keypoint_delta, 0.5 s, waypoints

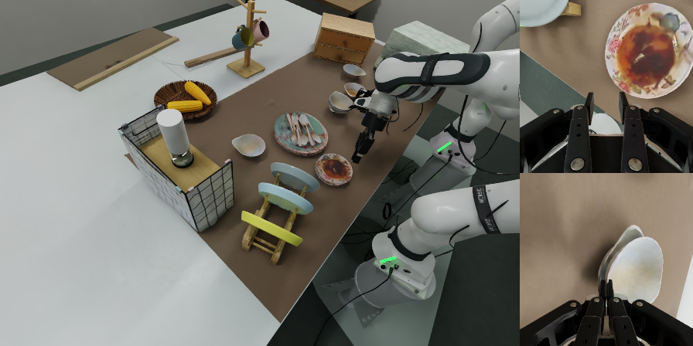R 515 663 894, -47 80 37, -63 -60 49, 4. L 414 603 523, -21 83 -52, 32 56 77, 33. Camera 723, 9 81 58, 99 -11 0

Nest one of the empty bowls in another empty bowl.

R501498501508507493492492505 L500500500499497496502502503
